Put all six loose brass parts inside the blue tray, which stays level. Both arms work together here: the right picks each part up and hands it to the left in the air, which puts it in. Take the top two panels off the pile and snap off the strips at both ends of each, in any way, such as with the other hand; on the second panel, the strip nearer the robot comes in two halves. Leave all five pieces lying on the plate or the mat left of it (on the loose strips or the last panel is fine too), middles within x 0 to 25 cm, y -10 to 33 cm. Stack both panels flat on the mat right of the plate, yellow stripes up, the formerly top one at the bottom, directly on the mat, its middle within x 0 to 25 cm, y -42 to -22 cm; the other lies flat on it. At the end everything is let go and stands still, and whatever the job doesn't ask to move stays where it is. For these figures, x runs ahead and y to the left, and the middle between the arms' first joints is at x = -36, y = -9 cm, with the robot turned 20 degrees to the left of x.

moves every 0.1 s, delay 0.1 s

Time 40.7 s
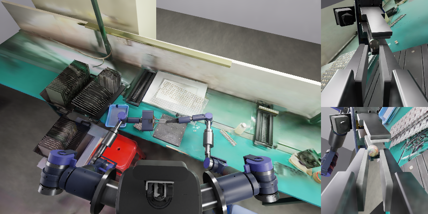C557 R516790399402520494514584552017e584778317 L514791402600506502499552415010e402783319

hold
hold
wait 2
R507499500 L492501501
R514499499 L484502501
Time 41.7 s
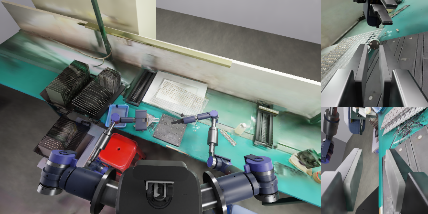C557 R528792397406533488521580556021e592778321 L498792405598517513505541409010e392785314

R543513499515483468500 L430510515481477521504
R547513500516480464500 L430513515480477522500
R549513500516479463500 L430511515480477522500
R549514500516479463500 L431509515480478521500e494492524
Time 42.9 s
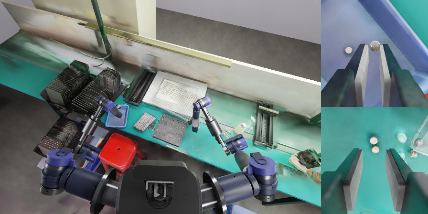C557 R575813395516599498516499599021e616771339 L420808423518596519574500433010e376773337

R500509499 L498511500
L500503500
hold
hold
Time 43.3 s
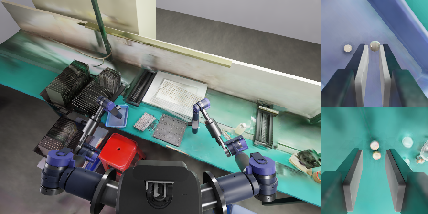C557 R575815394516599498516499599021e616772337 L420810424518596520575500433010e375773336

hold
R501505501 L500507500
R502509501 L500515500
R501510500 L500518499
R501510500 L500518499
R501506500500500499486 L500510500500500500515
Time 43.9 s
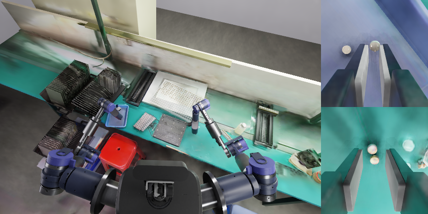C557 R576819395516599498516499599021e617772337 L419816424518596520575500434010e375774335

R500502500500500500486 L500502500500500500515
hold
hold
hold
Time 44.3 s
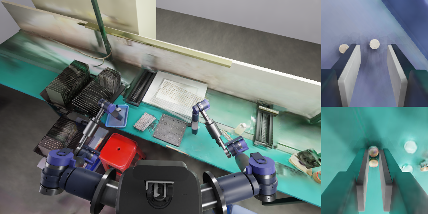C557 R576820395517599498516499599009e617772337 L419818424518596520575500434025e375774334

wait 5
R500493500 L500493500
R500485500 L500485500
R497473500499501502500 L505475499502502499500
R494464501498503504500 L510468498503504497500
R485469501495507511500 L523474496508508492500
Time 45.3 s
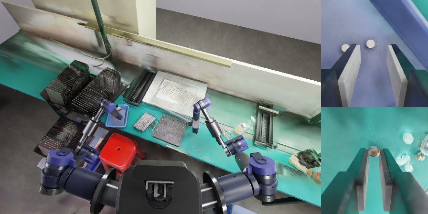C557 R576810394514599496518502598010e615771339 L422809422520596521573500431025e375775333

R476476501493510517500 L534482494512512489500
R464482501489514525500 L547488489516518484500
R455486500486517532500 L558492486520522481500
R451485502485520536500 L563492484521522479500
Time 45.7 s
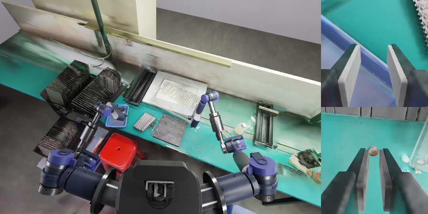C557 R564801396482597485531520593010e610769340 L438801420543584533555504417025e374778326

R450486501484521538500 L563493483521523479500
R450486501484521538500 L563491484521523479500
R449486501483521537500 L562492483520523478500
R453486501485519535500 L562491484520523478500
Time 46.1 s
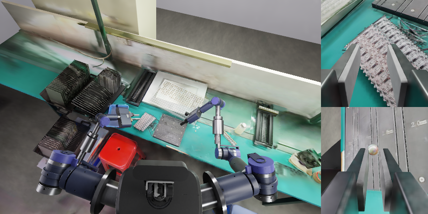C557 R539794397422560482533564570010e600774330 L469797411582548530521524405025e377785311

R457487500486517532500 L563490484520523478500e529503506
R460492501489513524500 L562489485519522479500e539501518
R461496500492509517500 L561490486518521481500
R471499500496505509500 L554491490511514487500
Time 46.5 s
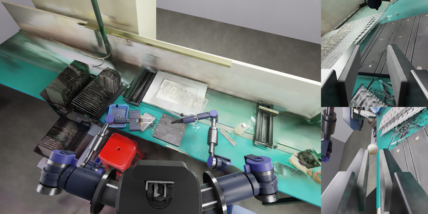C557 R522791398403524494517584552010e589778319 L495795404599514507500549413025e388785313

R480501500499501503500 L546490495505506493500
R490500500 L532494497503503497500
R497499500 L521496498
L510497500
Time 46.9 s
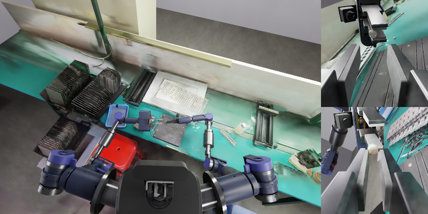C557 R517791398402520494515585551010e585778317 L510791401600506502498552415025e399784319

L502499500
hold
hold
L505500500
L510500500
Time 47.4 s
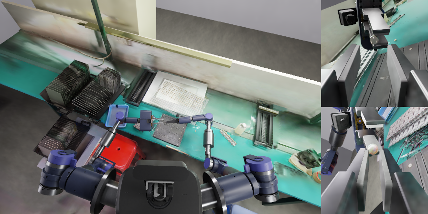C557 R517791399402520494515585551010e585778317 L511791402600506502498552415025e400784319

L510500500
L511500499
L507500500500500500482
L502500500500500500482
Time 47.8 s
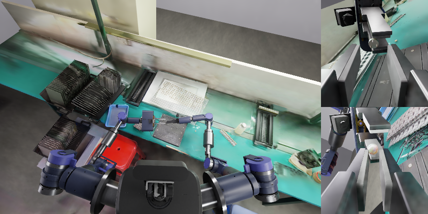C557 R517791398402521494515585551010e585778317 L515791401600506502499552415010e402783320

hold
hold
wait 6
R500500500500500500511
R501500500500500500511
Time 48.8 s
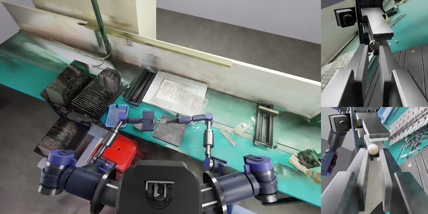C557 R517791399402521494515585551013e585778317 L515791402600506502499552415010e402783320

hold
hold
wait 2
R507500500 L492501500
R514499499 L484502501499499500500
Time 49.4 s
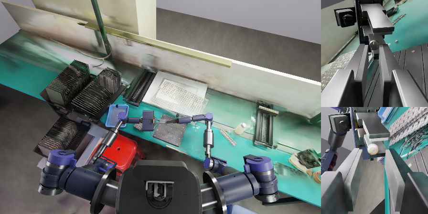C557 R517791398402520494515585551020e586778317 L515791401600506502498552415010e400784319

R528501498500500492500 L469504505495495504500
R542503498500500485500 L455505508491491508500
R551510497499499471500 L444508510487485514500
R557516498498499459500 L436509512483481518500
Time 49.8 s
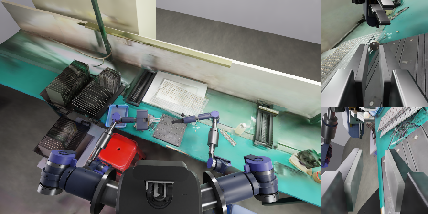C557 R533793396410544492535580549020e593778320 L497792406597519514505540408010e390785315

R560517499499498455500 L433509512483480518500
R561517498500498454500 L434508512484480518500
R562516499500498455500 L433507513483480519500
R562515499499498455500 L433507513482481518500e487494511
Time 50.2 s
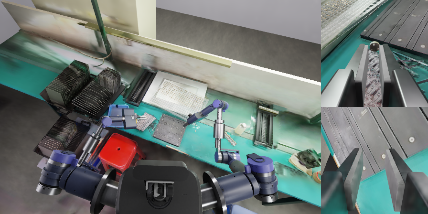C557 R559801394458590488576542549020e604775330 L469796411580551532527517405010e375784311

R551513499499499462500 L432508514483481519500e491492519
R541513500500499469500 L433506514483480519500
R527520501500499480500 L434505513482480518500
R516526500500500488500 L434505514482480518500
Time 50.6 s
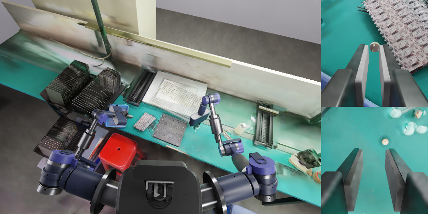C557 R576806394500599486586507550020e609771338 L443800416555576534548504413010e371781319

R507524499500500495500 L437504514483482517500
R501519499 L440504512484483516500
R500509500 L455510510488487512500
R501502500 L470516507492491508500
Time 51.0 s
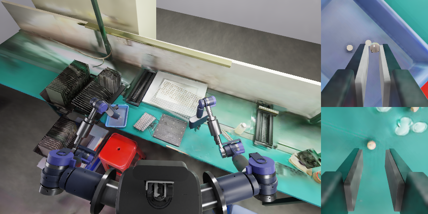C557 R579815394508599486587500550020e610773336 L417803422525594524570499428010e368773333

L484518503496495505500
L495517501
L498510500
L499503500
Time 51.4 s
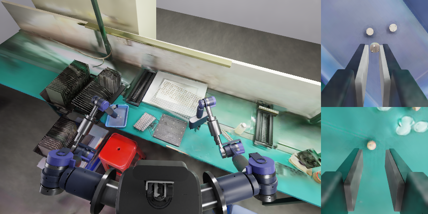C557 R579815394508599486587500549020e610773335 L411810424518596520574500433010e368772336

hold
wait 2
R499505499 L500507500
R499510498 L500515500
R500510498 L500517500
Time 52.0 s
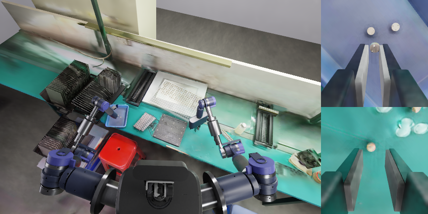C557 R579817394508599486587500549020e610773335 L410813424518596521574501433010e368772335

R500510499 L500517499
R500506499499500500487 L500510499499500500515
R500501499499500500487 L500503500499500500515
L500500500500500500505
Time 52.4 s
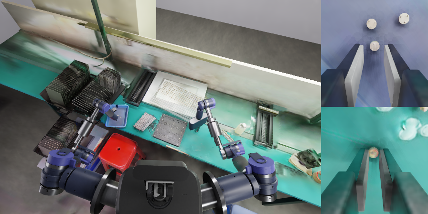C557 R579820393508599485587500549009e610774334 L410818424517597519575500434024e367773333

hold
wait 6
R500493500 L500492500
R500486500 L500484500
R496474501501500502500 L507474499502502498500
